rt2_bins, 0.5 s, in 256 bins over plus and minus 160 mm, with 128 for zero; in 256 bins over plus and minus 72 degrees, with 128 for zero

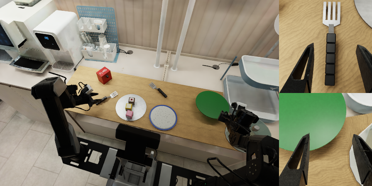R 378 -407 197, 82 -14 -56, -17 -99 0, 49. L 349 356 110, 68 -50 -54, -61 -79 -3, 48. Camera -95 -41 904, 56 15 -82, 26 -97 0

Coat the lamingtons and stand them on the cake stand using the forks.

0 171 226 104 129 128 167 115 132 130 119 127 129 126 122
